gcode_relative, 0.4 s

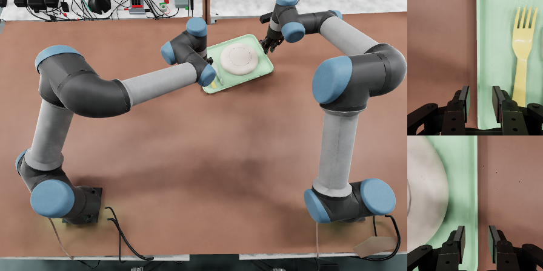R 731 -293 65, 0 1 -100, 37 -93 0, 25. L 594 51 64, 0 0 -100, 36 -93 0, 25. Camera -102 21 1029, 37 1 -93, -1 -100 -2

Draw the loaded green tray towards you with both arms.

T1 G91 G1 X0.0 Y0.8 Z-19.8
T2 G91 G1 X-0.3 Y-0.5 Z-19.8 A0.0 B0.0 C0.0 S24.7
